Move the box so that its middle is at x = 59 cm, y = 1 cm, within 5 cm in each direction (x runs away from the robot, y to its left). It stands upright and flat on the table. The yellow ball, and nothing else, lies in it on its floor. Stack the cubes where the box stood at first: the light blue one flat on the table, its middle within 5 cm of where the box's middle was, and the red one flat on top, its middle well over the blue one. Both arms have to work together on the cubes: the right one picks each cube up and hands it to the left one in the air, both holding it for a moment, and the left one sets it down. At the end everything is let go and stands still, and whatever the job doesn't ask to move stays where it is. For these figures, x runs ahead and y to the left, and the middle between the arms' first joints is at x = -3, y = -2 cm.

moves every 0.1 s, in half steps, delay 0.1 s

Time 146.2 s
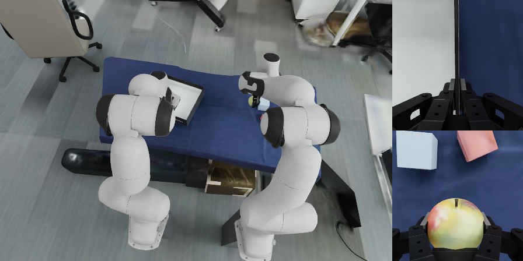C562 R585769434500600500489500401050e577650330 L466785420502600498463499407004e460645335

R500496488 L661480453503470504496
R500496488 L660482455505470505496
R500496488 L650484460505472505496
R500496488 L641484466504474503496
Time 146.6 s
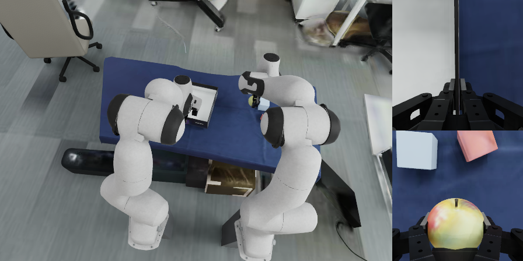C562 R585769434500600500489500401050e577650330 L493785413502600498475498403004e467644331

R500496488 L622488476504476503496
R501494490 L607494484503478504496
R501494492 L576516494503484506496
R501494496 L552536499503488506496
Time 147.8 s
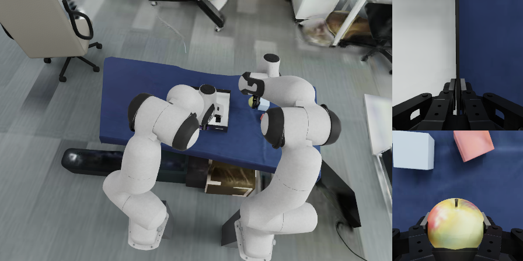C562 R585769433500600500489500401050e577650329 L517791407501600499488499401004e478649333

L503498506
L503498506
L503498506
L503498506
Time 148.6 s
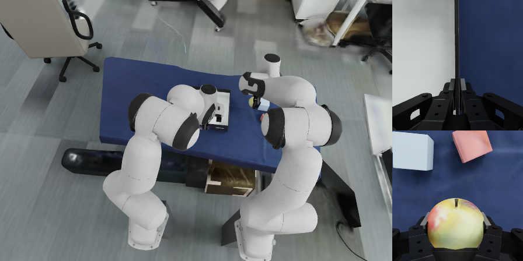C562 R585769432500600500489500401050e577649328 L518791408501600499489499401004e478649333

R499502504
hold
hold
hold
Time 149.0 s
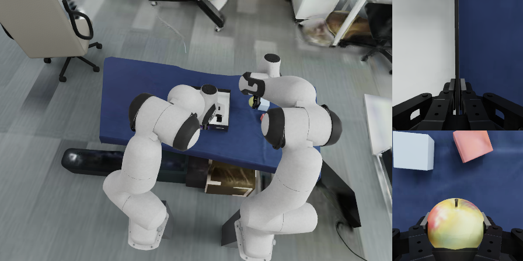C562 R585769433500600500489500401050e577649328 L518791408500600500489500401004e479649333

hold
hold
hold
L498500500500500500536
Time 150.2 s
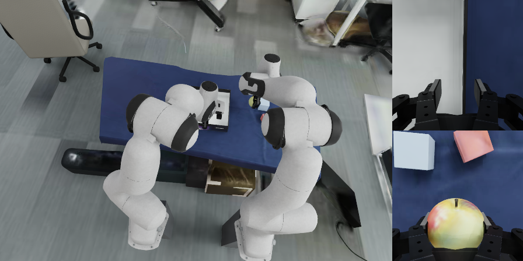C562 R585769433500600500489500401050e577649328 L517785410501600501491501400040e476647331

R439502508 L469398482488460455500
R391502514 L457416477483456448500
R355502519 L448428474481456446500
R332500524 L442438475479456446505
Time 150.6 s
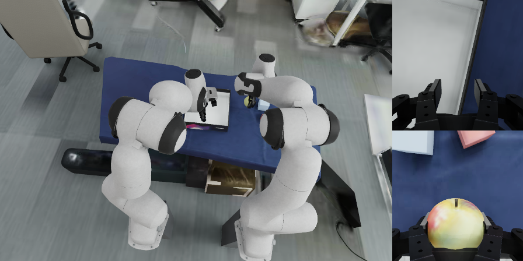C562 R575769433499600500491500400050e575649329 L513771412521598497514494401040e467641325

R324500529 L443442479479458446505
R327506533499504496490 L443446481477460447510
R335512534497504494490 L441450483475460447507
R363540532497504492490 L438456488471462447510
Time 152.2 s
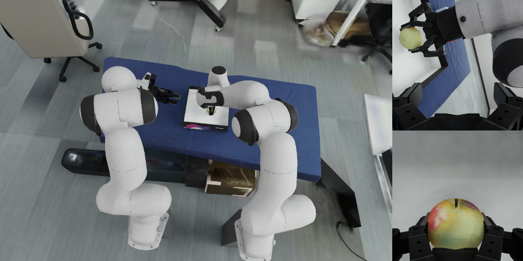C562 R528795438497600498490498401050e559668344 L483748423595527488524406475084e445651344

R506500513503502492490 L528482575462492459500
R506500511503502492490 L518482564471494465500
R506500511503502492490 L511478555478494469500
R506500511503502492490 L503480542489494477500
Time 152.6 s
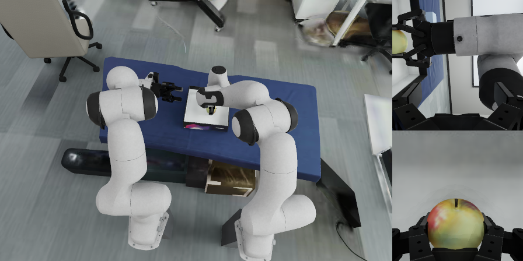C562 R528795438496600499490498401050e559668344 L487748430599511487510401495085e443660353

R506500511503502492490 L500480532496494482500
R506500511503502492490 L497478525500494486500
R504500512501502494490 L499478520502494488500
R501502508 L498478518504494487500
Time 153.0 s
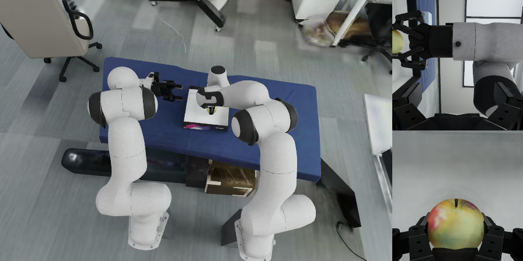C562 R528794439498600500489499401050e558668344 L488748433599505486505400502085e442664357

R501502506 L500480518505492489500
R502502502 L500480518505492489500
L500480518505492489500
L498480518505492489500
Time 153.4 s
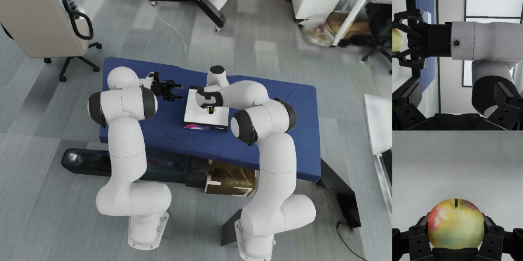C562 R528795440499600500489500401050e558668344 L488747433599504486505400502085e442665357

L500482518505492489500
L500482518505492489500
L500482516505492489500
L500482518505492489500
L498482518505492489500
L498482518505492489500
R502498498500500498535 L498482518505492489500
R502498498500500500535 L500482516505492489500
R500498498500500500535 L500482516505492489500
R500498498500500500527 L500486512505494491500
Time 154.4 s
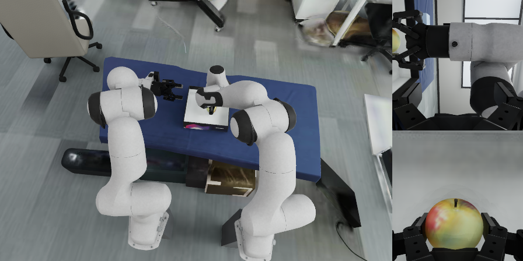C562 R528795440500600500489500401063e558669344 L488747434599503487504400502085e442665357

R500466498500500500517 L499488510503496492500
R500434498500500500507 L499488510503496492500
R506386497 L499488510503496492500
R511344494 L499488510503496494500
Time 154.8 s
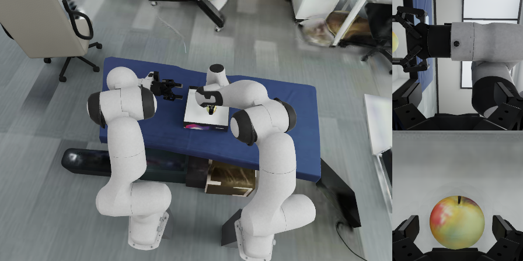C562 R528792441500600500489500401085e558667343 L488746434599503487503400502085e441665357

R558346494498502500500 L499488510503496494500
R604366494 L499488510503496494500
R649424497498504502500 L499488510503496494500
R675476497 L499488510503496494500
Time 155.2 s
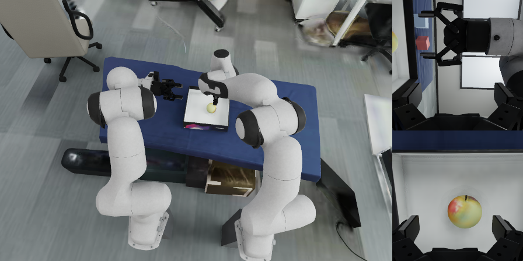C562 R536771444502600501486501401085e561659338 L488746434599502487503400502085e441665357

R681512493497502506500 L499490508503496494500
R674526491497502506500 L499494506503498496500
R665524499499500508500
R658524508501500510500
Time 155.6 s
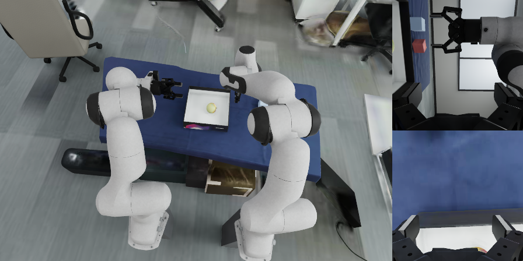C562 R566770445504600499483500402085e570658338 L488745435599500489501400502085e441665357

R651524513503500510500
R648524521503500510500
R630522525505500509500
R615522527505498509500
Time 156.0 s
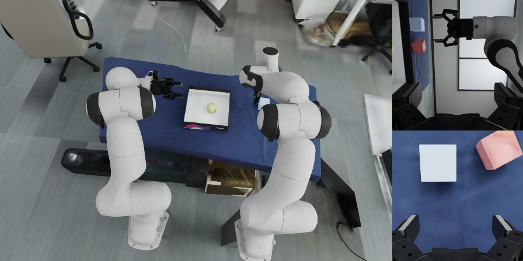C562 R593773445504600498480499402085e579660339 L488745435599500489500400502085e441665357

R586518525505498509500
R563514522503498510500
R531510518503496508500
R508506513503496508500
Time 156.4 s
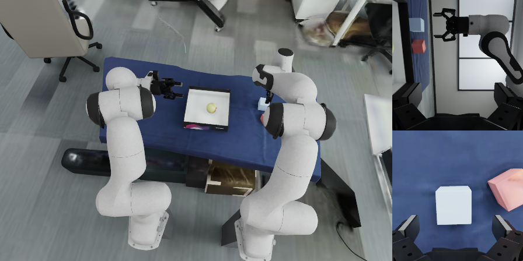C562 R609775448503600499479500402085e585664341 L488745435599500489500400501085e441665357

R493502509501496508500
R491500505501496508500
R490498503501496508500
R490500501501496508500
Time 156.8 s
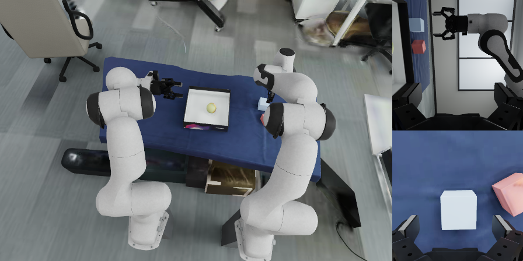C562 R610776449504600499479500402085e585665342 L488745435599500489500400500085e441665357

R490500501501496508500
R490500501501496508500
R490500501501496508500
R490500501501496508500
R490500501501496508500
R492500499501496508500
R496500499501498506500
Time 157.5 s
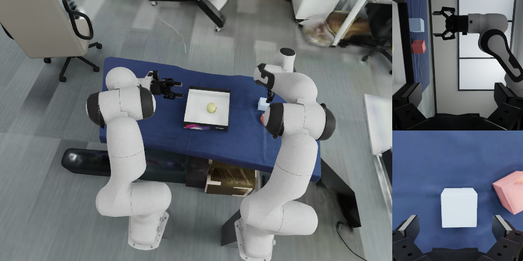C562 R609776449502600500480500402085e585665342 L488745435599500489500400500085e441665357

hold
hold
hold
hold
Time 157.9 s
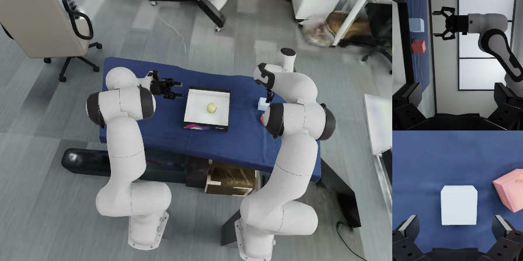C562 R609776449500600500480500402085e585665342 L488745435599500489500400500085e441665357

hold
hold
hold
hold
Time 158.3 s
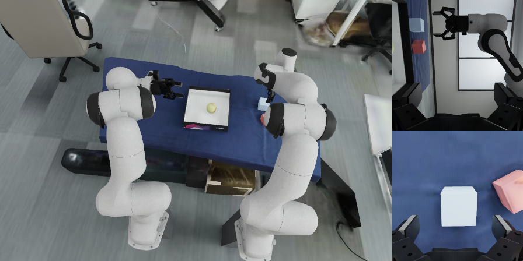C562 R609776449500600500480500402085e586665342 L488745435599500489500400500085e441665357

hold
hold
hold
hold
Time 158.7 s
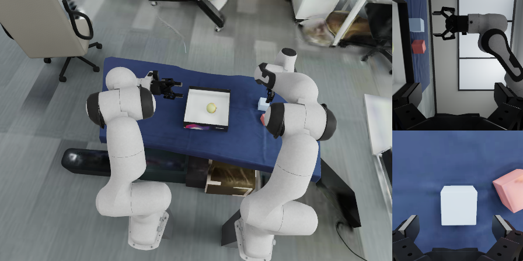C562 R609776449500600500480500402085e586665343 L488745435599500489500400500085e441665357

hold
R500528500
R498554500
R498580502
R499596506
R501592510
R502582514
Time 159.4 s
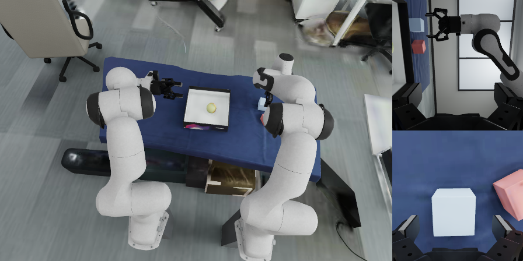C562 R608786448499600497480497402085e586669345 L488745435599500489500400500085e441665357

R504562516506500497500
R505546520506500497500
R505526520506500497460
R505512522508500497460
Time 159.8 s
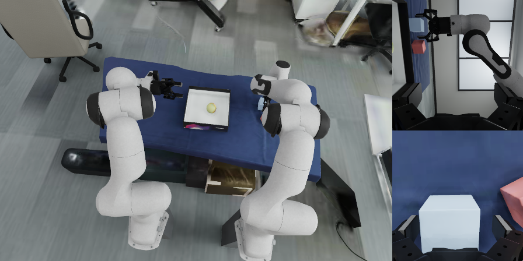C562 R608796447499600497480497402083e587674348 L488745435599500489500400500085e441665357

R503504520508500497460
R503502520508500497460
R502502518506500497460
R502504516506500497460
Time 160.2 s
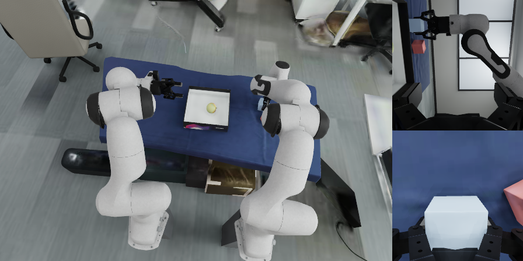C562 R608796447499600497480497402047e587674348 L488745435599500489500400500085e441665357

R502474514506500497460
R502442512506500497460
R501392510506500511460
R498350502505498524490
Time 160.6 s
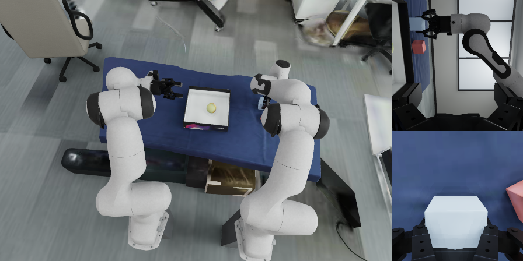C562 R608793449499600499480499402044e588673347 L488745435599500489500400500085e441665357

R481320492508496543490
R468308484509496555490
R424332474510496563490
R389364468509496565490
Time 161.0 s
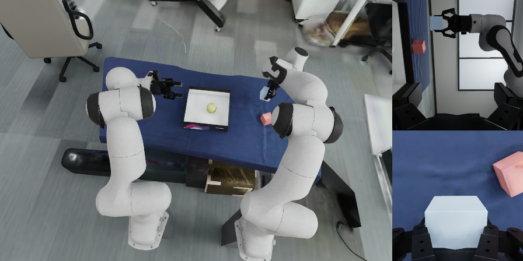C562 R606773450481598502481498402044e591665341 L488745435599500489500400500085e441665357

R350414463509494565490
R329452456508494563490
R318478451508494563490
R320488447506496562490
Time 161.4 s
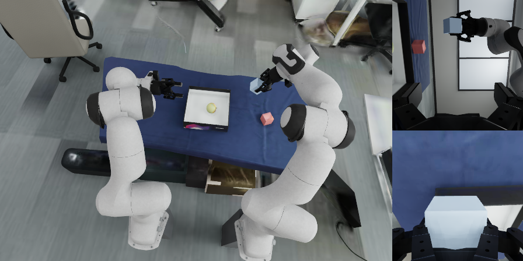C562 R583753448442581507485498401044e595658334 L488745435599500489500400500085e441665357

R325490444506498562490
R331486443506498562490
R333486443508498563490
R333486445508498563490
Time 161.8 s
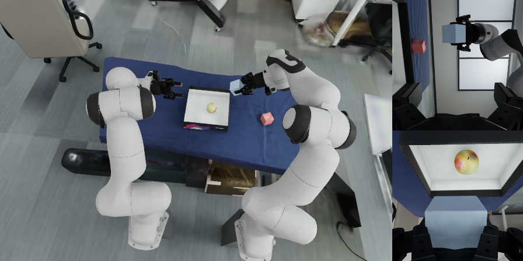C562 R554749443417555509487498401044e596657333 L488745435599500489500400500085e441665357

R336492451508500561490
R339498454508500561490
R358502460505500554490
R376506464504498550490
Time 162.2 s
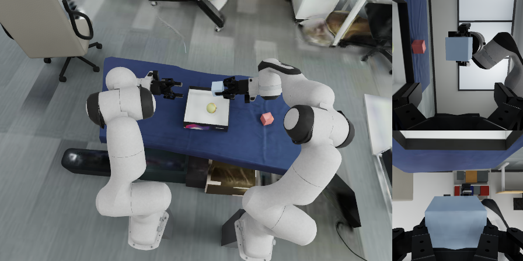C562 R528745438403524511488500401044e597659334 L488745435599500489500400500085e441665357

R406508472503498540490
R428510477502500532490
R457514483500500518490
R480514486497500510490
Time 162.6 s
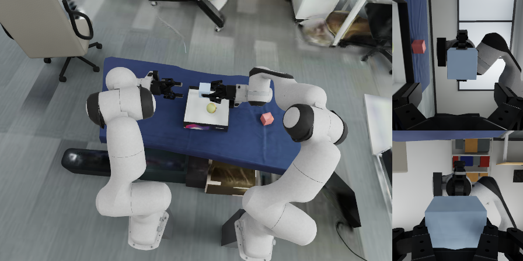C562 R512743435401503511489501401044e598665338 L488745435599500489500400500085e441665357

R492514489
R497512490
R496514488
R494516489
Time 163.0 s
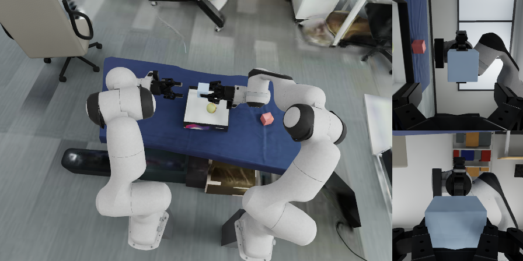C562 R511743435401500512488501401044e599666339 L488745435599500489500400500085e441665357

R494516489
R494516487
R494516487
R494518489
R494518489
R494518489
R494518489
R494518489 L526500497
R494516489 L550500496
R494514489 L580500494
R495510491 L600500495
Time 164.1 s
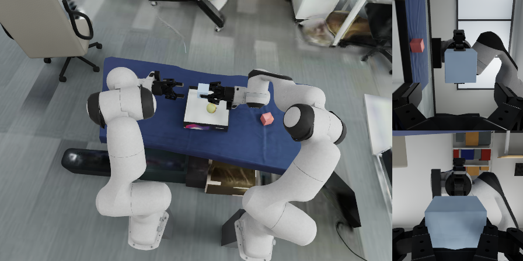C562 R511744434401499512488500401044e599667339 L491745435599499488499400501085e442665357

R497506492 L602500495
R497504494 L594500494501496504500
R497502494 L576498496503494504500
R497502494 L560498498503494506500
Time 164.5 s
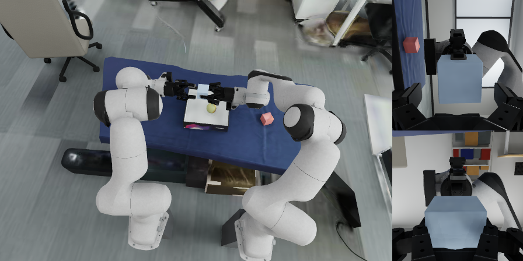C562 R511745434401499512488500401044e599667340 L506745433599498486498400501085e447664357

R497504494 L544498500503494506500
R499504494 L534500502503494506500
R499504494 L517500504503494504460
R499504494 L503500506503494504460
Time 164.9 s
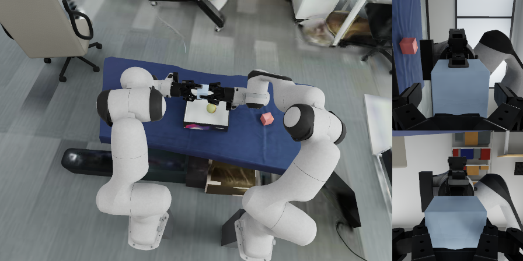C562 R511745434401499512488500401044e599667340 L514745432599498486498400501083e449663356

R499504494 L497500506503494504460
R499504496 L495500507503494504460
R499502496 L495500507503494504460
L495500507503494504460
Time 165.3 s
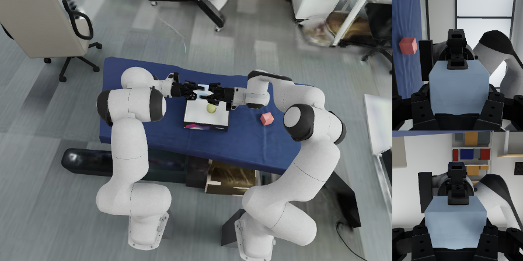C562 R511745433401499512488499401044e599667340 L514745432599498486498400501047e450663356

L497502506503494504460
L497502506503494504460
L497502506503494504460
L497502506503494504490
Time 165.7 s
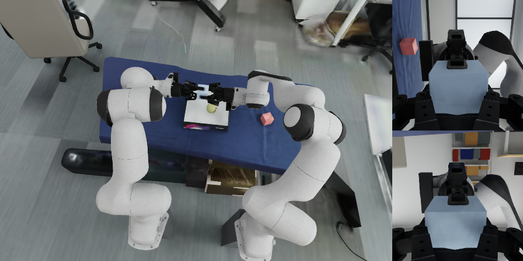C562 R511745433401499512488499401044e599667340 L514745432599498487498400501043e449662355

L499502506503496504490
L499502506
L499502506
L499502506
L499502506
L499502506
L499502506
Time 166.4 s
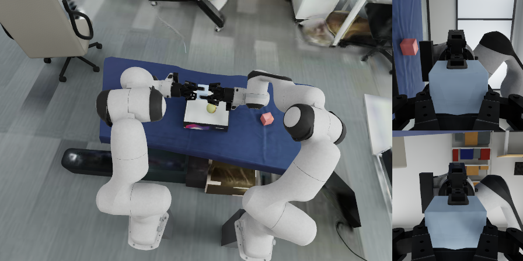C562 R511745433401499511489499401044e599667340 L514745432599499488499400501043e449662355

L499502506
L499502506
L499504506
R500504498 L499504506
